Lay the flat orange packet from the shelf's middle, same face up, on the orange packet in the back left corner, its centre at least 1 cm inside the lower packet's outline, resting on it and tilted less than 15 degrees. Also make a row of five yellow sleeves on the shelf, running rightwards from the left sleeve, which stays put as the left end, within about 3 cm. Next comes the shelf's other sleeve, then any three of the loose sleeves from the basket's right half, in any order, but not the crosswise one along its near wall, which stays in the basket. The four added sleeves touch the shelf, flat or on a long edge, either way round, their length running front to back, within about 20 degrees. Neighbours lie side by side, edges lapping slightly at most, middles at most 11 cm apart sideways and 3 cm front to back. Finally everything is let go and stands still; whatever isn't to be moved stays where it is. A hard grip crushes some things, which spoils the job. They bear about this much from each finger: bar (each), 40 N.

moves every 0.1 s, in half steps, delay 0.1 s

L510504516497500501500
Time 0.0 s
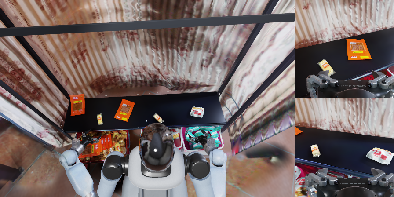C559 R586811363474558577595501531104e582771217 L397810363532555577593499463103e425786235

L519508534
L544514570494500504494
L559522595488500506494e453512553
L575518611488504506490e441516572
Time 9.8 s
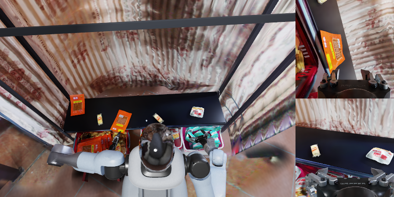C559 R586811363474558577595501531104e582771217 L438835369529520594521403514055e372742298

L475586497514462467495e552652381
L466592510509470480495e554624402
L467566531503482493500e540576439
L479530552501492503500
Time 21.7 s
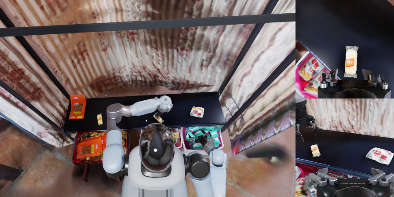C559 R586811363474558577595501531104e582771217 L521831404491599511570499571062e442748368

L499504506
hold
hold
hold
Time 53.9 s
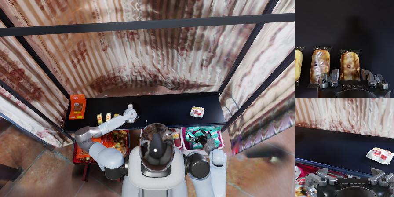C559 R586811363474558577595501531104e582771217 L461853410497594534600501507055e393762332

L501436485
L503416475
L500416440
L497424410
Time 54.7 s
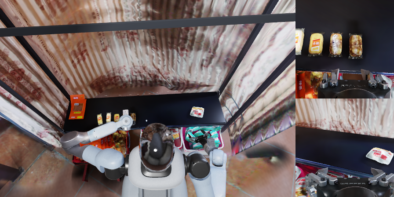C559 R586811363474558577595501531104e582771217 L457829385496594535600501508055e379749319

L500480431
L500488453
L502496477
L503500488
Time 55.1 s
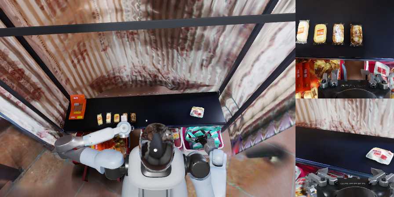C559 R586811363474558577595501531104e582771217 L456825373497594535600501507055e375745313

L503502495
L503502495
L503502495
hold
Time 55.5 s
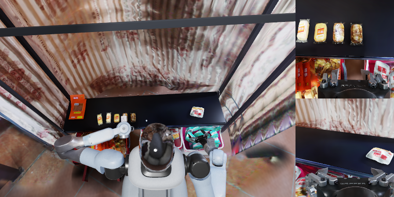C559 R586811363474558577595501531104e582771217 L456825372497594535600501507055e375745313

hold
hold
hold
hold
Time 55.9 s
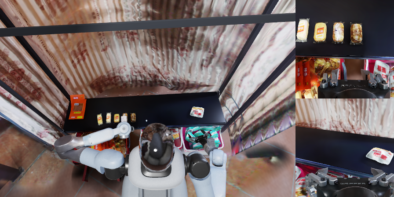C559 R586811363474558577595501531104e582771217 L456825372497594535600501507055e375745313

hold
hold
hold
hold
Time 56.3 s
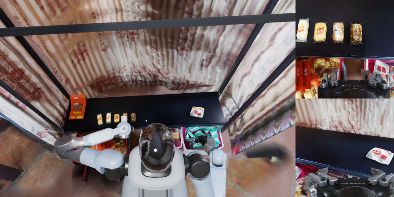C559 R586811363474558577595501531104e582771217 L456825372497594535600501507055e375745313

hold
hold
hold
hold
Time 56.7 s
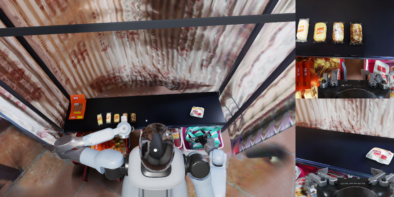C559 R586811363474558577595501531104e582771217 L456825372497594535600501507055e375745313

done
